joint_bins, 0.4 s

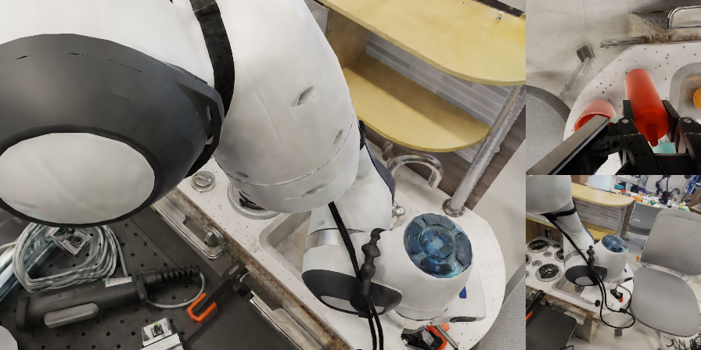R joints -27 48 -4 -113 25 166 -52, 502 -326 80, 10 1 -99, 2 100 1, 31. Camera 181 -373 856, 39 42 -82, 73 -68 0

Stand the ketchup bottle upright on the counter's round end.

126 127 130 124 128 131 127 0
